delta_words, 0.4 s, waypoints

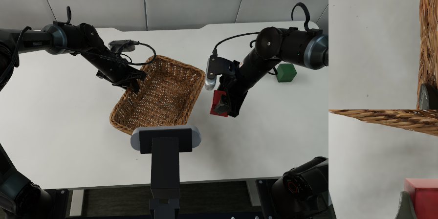R 150 535 370, -31 95 4, 21 2 98, 49. L -93 577 449, 43 90 7, 84 -38 -38, 14. Camera 708, 0 84 54, 100 0 0

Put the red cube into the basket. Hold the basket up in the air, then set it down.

R left 6 up 34 away 6 tipaway 1 close 44 L right 2 up 10 near 1 tipright 1 close 14
